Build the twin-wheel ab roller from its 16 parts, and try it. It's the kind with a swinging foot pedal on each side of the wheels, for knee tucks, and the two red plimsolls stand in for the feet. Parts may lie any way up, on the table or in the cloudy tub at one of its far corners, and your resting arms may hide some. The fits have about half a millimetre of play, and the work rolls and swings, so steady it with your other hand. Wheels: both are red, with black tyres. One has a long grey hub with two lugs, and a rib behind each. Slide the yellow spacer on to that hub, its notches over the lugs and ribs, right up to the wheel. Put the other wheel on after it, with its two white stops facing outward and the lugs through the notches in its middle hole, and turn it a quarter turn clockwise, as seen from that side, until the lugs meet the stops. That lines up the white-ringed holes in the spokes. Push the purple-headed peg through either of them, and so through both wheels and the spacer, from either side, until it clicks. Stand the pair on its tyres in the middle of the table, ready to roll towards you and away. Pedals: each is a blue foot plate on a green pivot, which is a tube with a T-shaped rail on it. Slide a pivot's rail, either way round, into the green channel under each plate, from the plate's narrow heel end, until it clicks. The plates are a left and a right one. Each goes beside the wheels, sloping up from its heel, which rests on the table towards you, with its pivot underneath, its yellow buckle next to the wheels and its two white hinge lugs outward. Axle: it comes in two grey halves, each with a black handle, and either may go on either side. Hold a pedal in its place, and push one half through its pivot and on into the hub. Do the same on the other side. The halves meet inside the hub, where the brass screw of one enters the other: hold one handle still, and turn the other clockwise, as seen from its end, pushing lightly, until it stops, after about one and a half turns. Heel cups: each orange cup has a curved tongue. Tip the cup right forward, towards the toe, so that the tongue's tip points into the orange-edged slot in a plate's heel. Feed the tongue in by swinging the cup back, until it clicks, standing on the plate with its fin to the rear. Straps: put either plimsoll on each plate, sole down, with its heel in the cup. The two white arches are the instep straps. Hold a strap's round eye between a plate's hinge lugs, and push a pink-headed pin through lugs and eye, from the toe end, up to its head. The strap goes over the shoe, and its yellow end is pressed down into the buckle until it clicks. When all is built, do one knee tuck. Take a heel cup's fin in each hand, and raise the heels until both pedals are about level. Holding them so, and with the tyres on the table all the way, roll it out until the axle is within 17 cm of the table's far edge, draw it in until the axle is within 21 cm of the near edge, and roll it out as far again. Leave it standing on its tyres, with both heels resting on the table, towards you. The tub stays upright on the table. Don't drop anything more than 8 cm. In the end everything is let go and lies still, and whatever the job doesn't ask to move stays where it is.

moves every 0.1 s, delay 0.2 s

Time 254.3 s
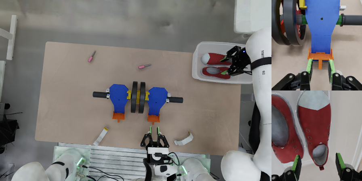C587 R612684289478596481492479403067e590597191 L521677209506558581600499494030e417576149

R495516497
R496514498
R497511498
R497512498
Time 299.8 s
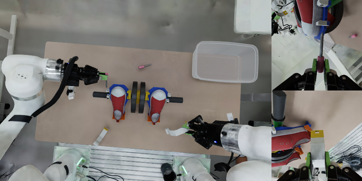C587 R550650216455589496539515409026e588575100 L463652270592539498471572563012e394575165

R476489524504504499490
R474489524505504500490
R476490520505504500490
R474492517505504500490
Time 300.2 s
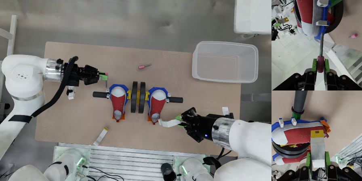C587 R540645226456590505534521408026e587574104 L463652270592539498471572563012e394575165

R471492516505505500490
R474494513504505500490
R473495510505505500490
R470496509506505500490
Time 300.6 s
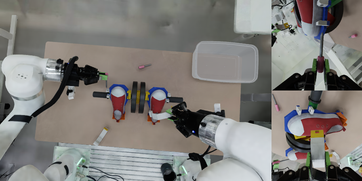C587 R529641232457589514528528408026e585574105 L463652270592539498471572563012e394575165

R471498506506504499490
R472499503505504499490
R470499502506506500490
R469500500506505500490
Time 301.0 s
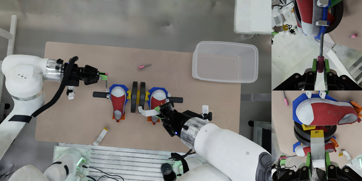C587 R517639234459588524522535409026e583574105 L463652270592539498471572563012e394575165

R470502496506505500490
R471503496506506500490
R468504494506506499490
R468505494506506499490
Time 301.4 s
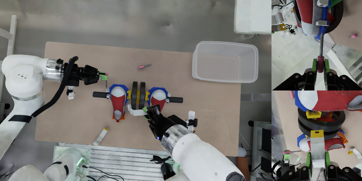C587 R503639232460585535515543411026e580576102 L463652270592539498471572563012e394575165

R470503495507506499490
R468503495507505499490
R468507498507506499490
R471510504508507499490
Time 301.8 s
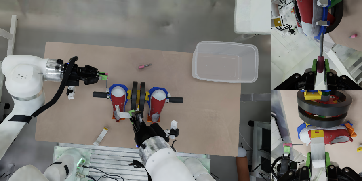C587 R489641228464582546508551415026e574578100 L463652270592539498471572563012e394575165

R478511506507506499490
R488512508505505499490
R494511511504504500490
R497511514504504500490
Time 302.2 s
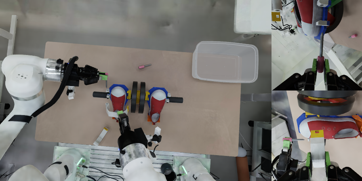C587 R479644229469577556502559419026e567581099 L463652270592539498471572563012e394575165

R496510510503503500490
R497508507503502499490
R497506506502502499490
R498506506502502500490
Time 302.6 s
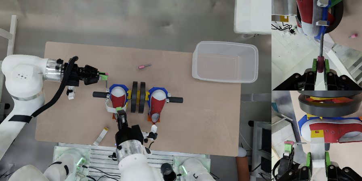C587 R478648233472574561499563422026e562583100 L463652270592539498471572563012e394575165

R498505506502502500490
R499506506
R498506505502502499490
R499502504
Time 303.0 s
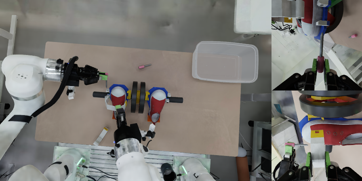C587 R477650235473573563497565424026e559584100 L463652270592539498471572563012e394575165

R500501502
hold
hold
hold
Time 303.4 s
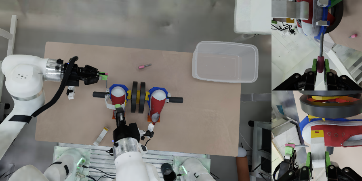C587 R477651236474572564497566425026e557585100 L463652270592539498471572563012e394575165

R501504503
R501507506
R501508507
R500507507
R500505504
R499504503
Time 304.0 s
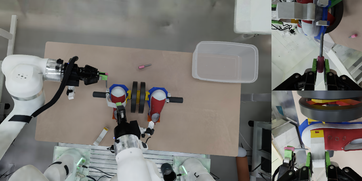C587 R477654238475572564496566425026e556585102 L463652270592539498471572563012e394575165

R499503503
R499503503
R500504504
R500505504
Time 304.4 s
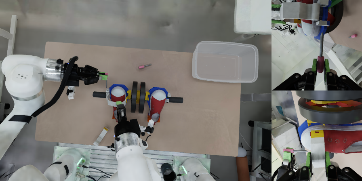C587 R477655239475572564496566425026e555584104 L463652270592539498471572563012e394575165

R500505505
R500505505
R499503503
hold
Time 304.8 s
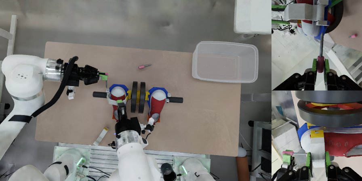C587 R478657241475572564496566425026e555584105 L463652270592539498471572563012e394575165

hold
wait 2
L500501498501498498490
L500503496502496497490
L500504493502494496490
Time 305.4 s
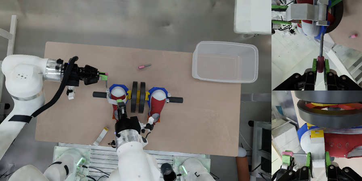C587 R477657241474572564496566425026e555584106 L463652270592538499471572563012e394574164

L501503495502495496490
L500503496501498498490
L500504496
L500504496
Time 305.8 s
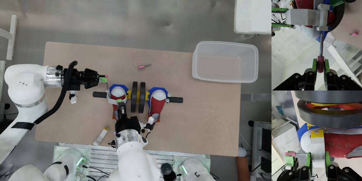C587 R477657241474572564497566425026e554584106 L463654267594534505470572562012e391574161

L500505494
L500505494
L500504495
L500502498
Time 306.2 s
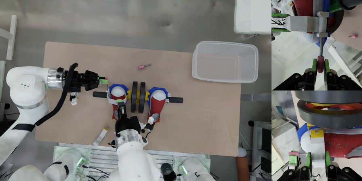C587 R477657241474572564497566425026e554584106 L463656265594534505470572562012e391573161

L500503497
L500504496
L500505494
L500504495
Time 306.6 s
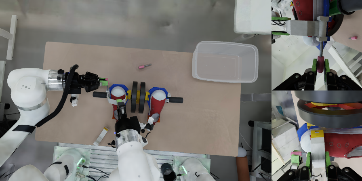C587 R477657241474572564497566425026e554584106 L463657264594534505471572562012e390573160

L500504495
L500505495
L500503497
L500502497
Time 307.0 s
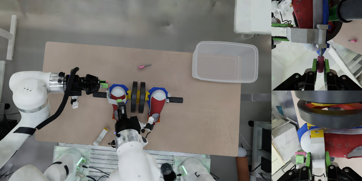C587 R477657241474572564497566425026e554584106 L463659261594534505470572563012e389573159

L500503496
L500505495
L500505495
L500504495
